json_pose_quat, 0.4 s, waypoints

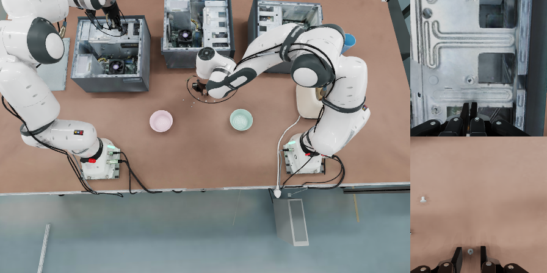R 319 -24 15, -1 0 -100, -9 -100 0, 26. L 631 417 159, 0 1 -100, 100 0 0, 6. Camera -237 2 1144, 26 -2 -97, -3 -100 1
{"right": {"position": [0.319, -0.024, 0.015], "rotation": [0.001, 0.999, -0.043, -0.004], "gripper": 0.026}, "left": {"position": [0.631, 0.417, 0.159], "rotation": [0.004, -0.706, -0.708, -0.004], "gripper": 0.006}}

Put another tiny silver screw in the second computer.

{"right": {"position": [0.314, -0.022, 0.014]}, "left": {"position": [0.630, 0.416, 0.158], "rotation": [0.002, -0.705, -0.709, -0.001], "gripper": 0.000}}
